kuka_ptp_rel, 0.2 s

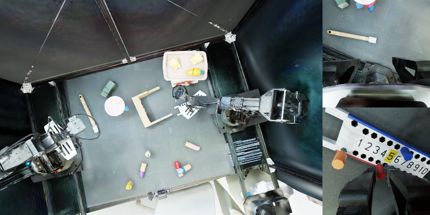R joints -24 -10 53 0 48 29, 85 -270 37, -1 -3 -100, 61 -80 2, 8. L joints 19 -32 26 2 89 -4, 77 279 253, 5 -9 -99, -92 -39 -1, 60. Camera 41 -83 1002, 9 -3 -100, -25 -97 0

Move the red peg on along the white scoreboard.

R: PTP_REL {A1 -0.08, A2 -0.06, A3 -0.09, A4 0.00, A5 0.16, A6 -0.08}
R: GRIP(0.0)
